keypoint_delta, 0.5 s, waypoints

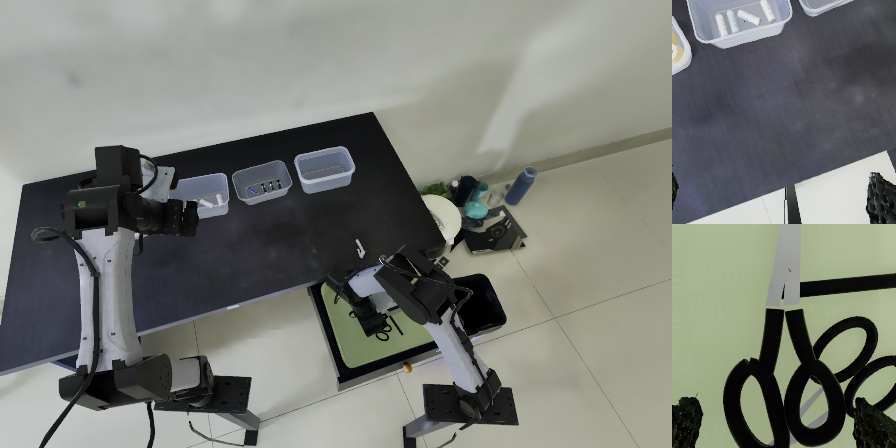R 128 1088 373, 28 96 1, 41 -11 -91, 76. L -321 644 428, 1 86 51, 100 1 -5, 94. Camera 960, 2 84 55, 100 -2 0

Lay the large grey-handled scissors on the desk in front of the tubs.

R501505499511497475490503523 L500500500504500500495500500
